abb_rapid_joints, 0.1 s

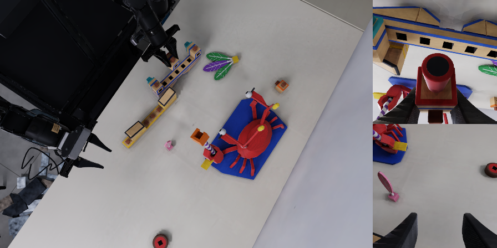R joints 13 38 -25 -1 31 1, 222 -268 220, 77 11 -63, 16 -99 2, 42. L joints -76 70 -30 55 45 71, 190 112 131, 60 -17 -78, 9 99 -14, 31. Camera 453 -195 964, -12 18 -98, 84 55 0
T_ROB_R: MoveAbsJ [12.6,38.1,-24.6,-0.8,31.0,1.3], vmax, fine, tool0;
T_ROB_R: g_MoveTo 42.3;
T_ROB_L: MoveAbsJ [-76.2,69.7,-30.1,55.2,45.0,71.0], vmax, fine, tool0;
T_ROB_L: g_MoveTo 31.0;

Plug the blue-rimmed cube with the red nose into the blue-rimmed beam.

T_ROB_R: MoveAbsJ [12.4,37.5,-25.2,-0.3,30.6,0.8], vmax, fine, tool0;
T_ROB_R: g_MoveTo 43.0;
T_ROB_L: MoveAbsJ [-78.0,73.1,-30.2,57.4,46.5,74.3], vmax, fine, tool0;
T_ROB_L: g_MoveTo 0.0;
